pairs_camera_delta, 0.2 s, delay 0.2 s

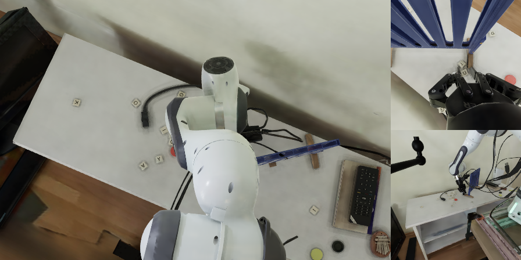R 88 51 1254, 11 57 82, -97 24 -4, 38. Camera 1266, 0 -14 -99

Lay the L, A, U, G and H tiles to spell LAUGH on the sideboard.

position x=+0 y=-1 z=+5 rotation rx=+0.5 ry=+0.0 rz=+0.0 grip=+1
